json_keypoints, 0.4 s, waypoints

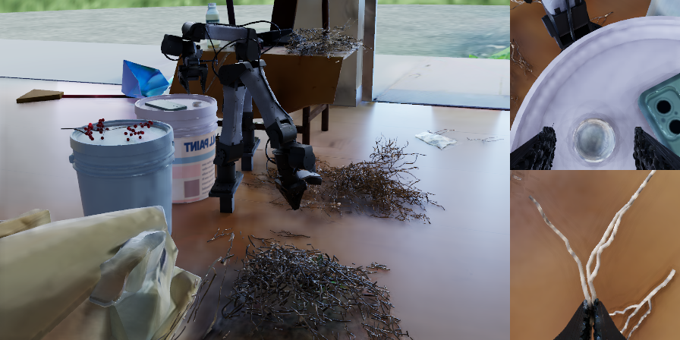R 243 -346 77, 20 13 -97, 51 -86 -1, 5. L -137 -40 378, 28 -63 -72, -92 -40 0, 52. Camera 388 -2210 820, -14 94 -32, 99 14 -1
{"right": {"points": [218.9, -361.0, 193.7, 236.6, -334.8, 77.3, 249.5, -356.3, 77.1]}, "left": {"points": [-170.4, 36.1, 464.5, -169.6, -54.0, 377.5, -103.9, -25.2, 377.8]}}

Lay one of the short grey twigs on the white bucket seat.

{"right": {"points": [211.0, -327.4, 219.9, 227.0, -297.1, 104.4, 239.6, -312.7, 103.8]}, "left": {"points": [-113.6, 39.3, 481.2, -121.0, -47.0, 390.4, -52.4, -21.7, 390.3]}}
